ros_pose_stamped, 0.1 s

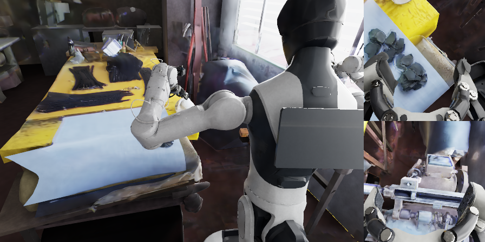R 458 -350 366, 78 22 -59, 27 -96 0, 120. L 442 396 289, 64 -29 -71, -46 -89 -6, 92. Camera -663 422 780, 86 -3 -51, -4 -100 1
right_pose: {position: {x: 0.4584, y: -0.3503, z: 0.3657}, orientation: {x: -0.883, y: -0.119, z: -0.449, w: 0.061}}
right_gripper: {position: 0.1202}
left_pose: {position: {x: 0.4422, y: 0.3957, z: 0.2894}, orientation: {x: 0.897, y: -0.229, z: 0.373, w: 0.064}}
left_gripper: {position: 0.0921}

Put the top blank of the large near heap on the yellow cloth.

left_pose: {position: {x: 0.4380, y: 0.4122, z: 0.2580}, orientation: {x: 0.901, y: -0.253, z: 0.346, w: 0.064}}
left_gripper: {position: 0.0909}
